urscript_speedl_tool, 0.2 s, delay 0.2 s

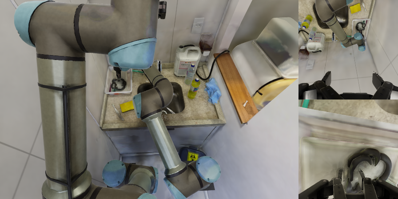R -274 1001 867, -15 99 -3, 20 0 -98, 36. L -37 273 489, -8 71 70, -100 -10 -2, 88. Camera 1062, -1 84 55, 100 2 0

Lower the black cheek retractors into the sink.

speedl(in_tool([-0.002, 0.000, 0.004, 0.00, 0.00, 0.00]), a=5) # right
rq_move(254) # right
speedl(in_tool([0.000, 0.000, 0.000, 0.00, 0.00, 0.00]), a=5) # left
rq_move(0) # left
